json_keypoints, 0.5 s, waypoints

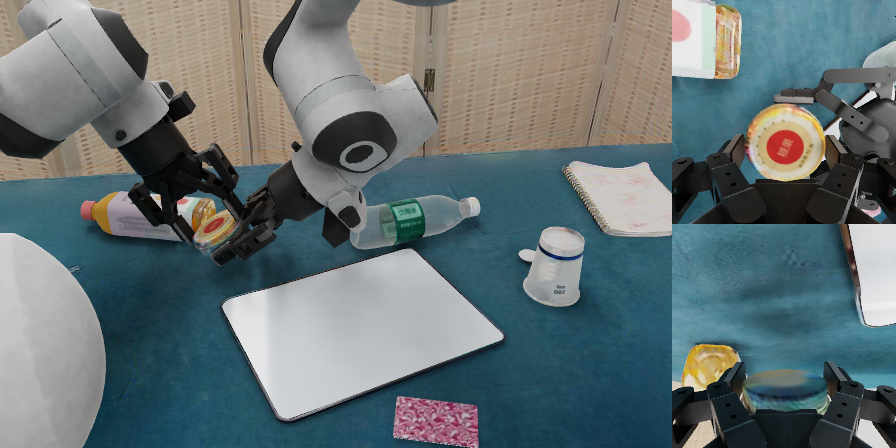R 569 133 50, 11 77 -63, -99 14 0, 68. L 571 151 78, -7 -48 -87, -13 -86 49, 70. Camera -158 51 522, 85 -8 -53, -9 -100 0
{"right": {"points": [555.3, 40.8, 125.7, 612.1, 126.6, 50.0, 525.1, 139.3, 50.1]}, "left": {"points": [579.1, 208.2, 182.7, 565.3, 111.6, 99.7, 576.9, 189.5, 56.0]}}

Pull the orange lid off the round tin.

{"right": {"points": [555.2, 40.7, 119.5, 592.1, 129.3, 43.6, 544.8, 136.2, 43.8]}, "left": {"points": [583.1, 241.8, 240.3, 571.6, 162.5, 147.6, 578.0, 205.8, 123.3]}}
